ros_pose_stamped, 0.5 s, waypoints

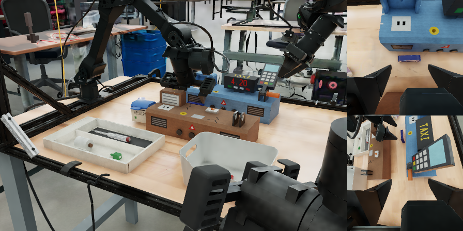R 162 -201 161, -20 50 -84, 96 -6 -27, 79. L 86 78 62, 50 -1 -87, -2 -100 0, 79. Camera -844 -372 426, 81 45 -38, 49 -87 -1
right_pose: {position: {x: 0.1625, y: -0.2011, z: 0.1614}, orientation: {x: -0.723, y: -0.631, z: -0.093, w: 0.266}}
right_gripper: {position: 0.0790}
left_pose: {position: {x: 0.0856, y: 0.0780, z: 0.0618}, orientation: {x: 0.966, y: -0.010, z: 0.257, w: 0.001}}
left_gripper: {position: 0.0789}

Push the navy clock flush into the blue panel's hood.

right_pose: {position: {x: 0.1625, y: -0.2010, z: 0.1614}, orientation: {x: -0.723, y: -0.631, z: -0.093, w: 0.266}}
right_gripper: {position: 0.0796}
left_pose: {position: {x: 0.1050, y: 0.0769, z: 0.0288}, orientation: {x: 0.966, y: -0.009, z: 0.258, w: 0.001}}
left_gripper: {position: 0.0795}
